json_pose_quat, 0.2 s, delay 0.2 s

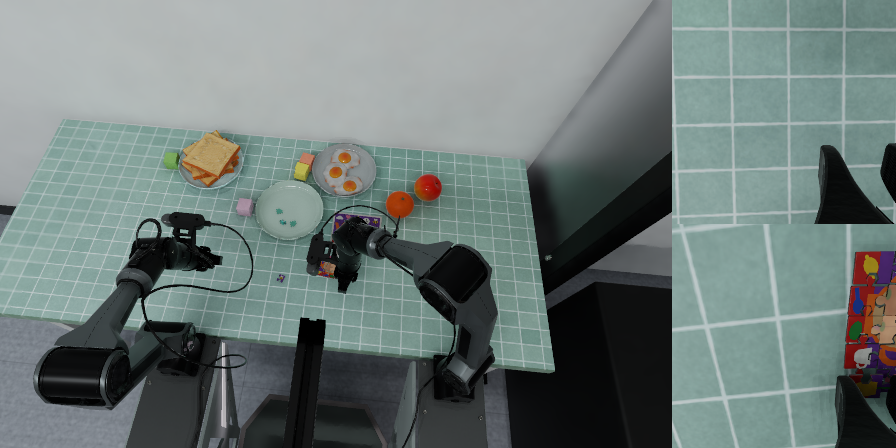R 215 -46 19, 0 1 -100, 99 -11 0, 23. L 194 300 81, 34 0 -94, -1 -100 0, 28. Camera -153 -37 979, 46 3 -89, 9 -100 2
{"right": {"position": [0.215, -0.046, 0.019], "rotation": [0.001, -0.746, -0.666, -0.003], "gripper": 0.023}, "left": {"position": [0.194, 0.300, 0.081], "rotation": [0.000, 0.985, -0.006, 0.170], "gripper": 0.028}}

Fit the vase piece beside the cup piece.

{"right": {"position": [0.213, -0.046, 0.016], "rotation": [-0.004, -0.746, -0.666, 0.001], "gripper": 0.021}, "left": {"rotation": [0.000, 0.985, -0.007, 0.171]}}
